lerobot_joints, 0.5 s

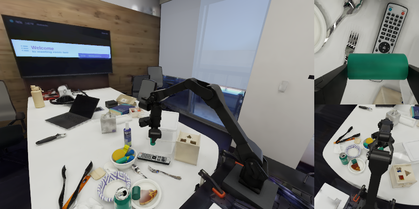R joints 11 131 103 -58 -3 -40, 443 96 189, 5 6 -100, 79 -62 1, 57. Camera -33 505 612, 70 -63 -34, -66 -75 4
{"j1.pos": 11.3, "j2.pos": 131.2, "j3.pos": 102.6, "j4.pos": -57.6, "j5.pos": -2.6, "j6.pos": -40.4, "grip.pos": 66}

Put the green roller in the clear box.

{"j1.pos": -1.0, "j2.pos": 144.4, "j3.pos": 122.7, "j4.pos": -62.5, "j5.pos": -5.0, "j6.pos": -108.5, "grip.pos": 60}
